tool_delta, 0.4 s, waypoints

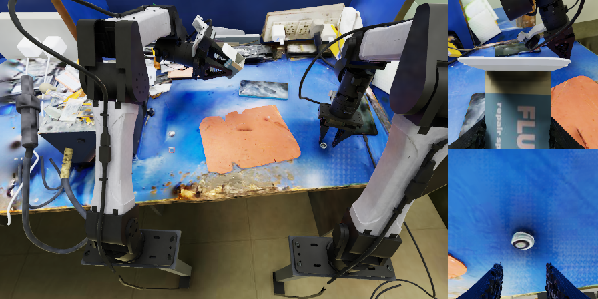R 268 528 350, -12 94 -32, 95 1 -32, 34. L 1 408 518, 96 22 -18, -20 9 -98, 37. Camera 562, -2 85 53, 100 3 0

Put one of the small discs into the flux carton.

R514499518500502501501 L500500500500500500497
